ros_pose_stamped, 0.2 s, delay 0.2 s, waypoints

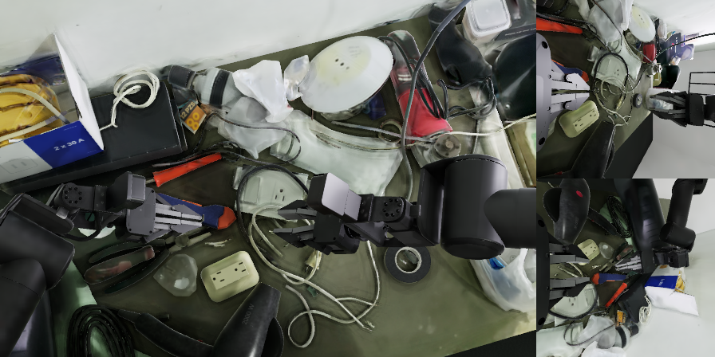R 370 -65 179, 31 71 -64, 88 -46 -9, 25. L 430 84 98, -25 -82 -52, -97 24 9, 5. Camera 180 17 1199, 25 -7 -96, -26 -96 0
right_pose: {position: {x: 0.3695, y: -0.0654, z: 0.1787}, orientation: {x: -0.785, y: -0.451, z: -0.340, w: 0.254}}
right_gripper: {position: 0.0246}
left_pose: {position: {x: 0.4298, y: 0.0838, z: 0.0981}, orientation: {x: 0.552, y: -0.673, z: 0.271, w: 0.410}}
left_gripper: {position: 0.0050}

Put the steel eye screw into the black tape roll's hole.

right_pose: {position: {x: 0.3688, y: -0.0647, z: 0.1787}, orientation: {x: -0.784, y: -0.450, z: -0.343, w: 0.254}}
right_gripper: {position: 0.0250}
left_pose: {position: {x: 0.4044, y: 0.0285, z: 0.0981}, orientation: {x: 0.474, y: -0.642, z: 0.328, w: 0.505}}
left_gripper: {position: 0.0000}
